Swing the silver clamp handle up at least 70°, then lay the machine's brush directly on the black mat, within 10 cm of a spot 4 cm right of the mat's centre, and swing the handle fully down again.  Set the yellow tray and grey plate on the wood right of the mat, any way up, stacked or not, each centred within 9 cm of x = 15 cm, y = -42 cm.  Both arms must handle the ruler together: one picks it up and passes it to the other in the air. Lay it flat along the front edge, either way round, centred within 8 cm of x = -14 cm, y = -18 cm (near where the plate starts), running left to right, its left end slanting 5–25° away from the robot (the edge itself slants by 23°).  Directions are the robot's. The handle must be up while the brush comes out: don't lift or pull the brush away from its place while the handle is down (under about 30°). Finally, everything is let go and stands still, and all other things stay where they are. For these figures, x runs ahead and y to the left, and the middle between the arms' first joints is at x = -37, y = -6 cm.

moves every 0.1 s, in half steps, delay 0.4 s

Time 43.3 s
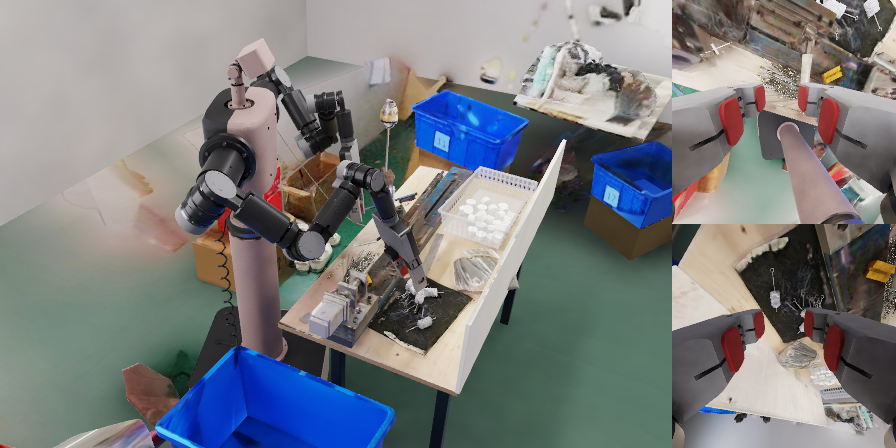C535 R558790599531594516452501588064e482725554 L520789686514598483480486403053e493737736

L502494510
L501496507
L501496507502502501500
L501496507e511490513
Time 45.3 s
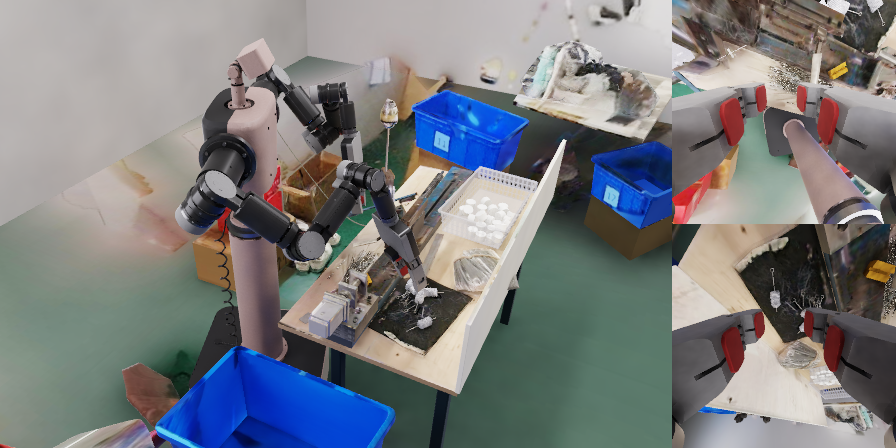C535 R558790599531594516452501588064e482725554 L520786693513598484476487404055e498733744

hold
hold
hold
L500500500500500500506
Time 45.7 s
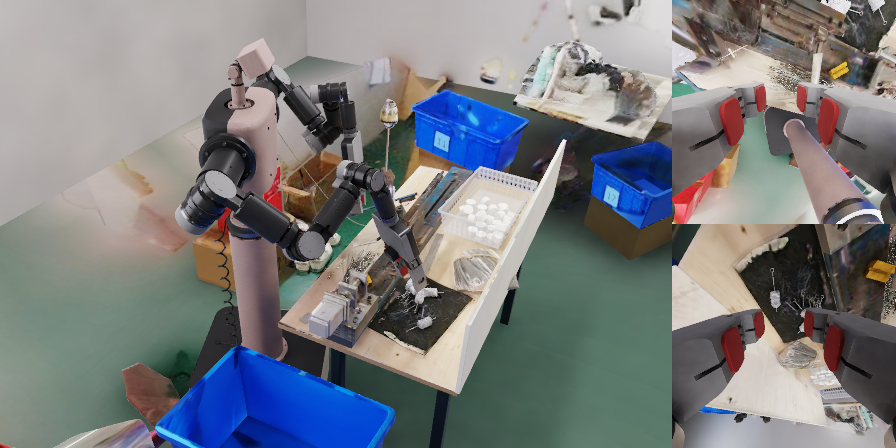C535 R558790599531594516452501588064e482725554 L521785693513598484476487404055e498732743

hold
hold
hold
hold
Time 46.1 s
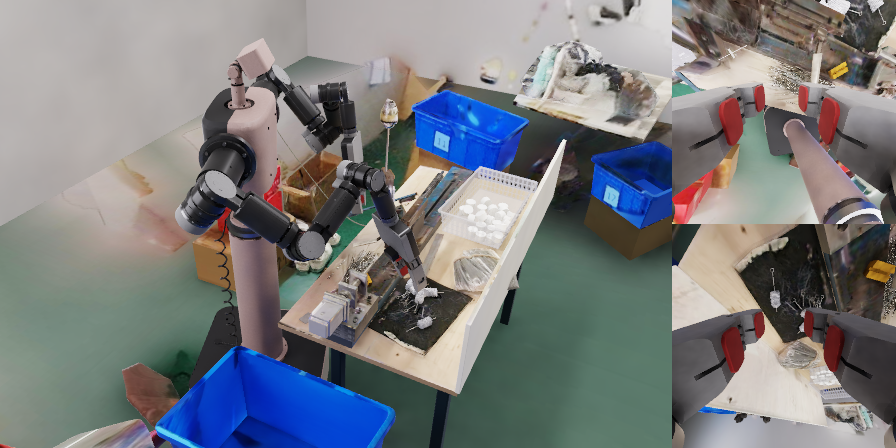C535 R558790599531594516452501588064e482725554 L521785693513598484476487404049e498732743

L500500500500500500505
hold
L500500500500500500505
hold
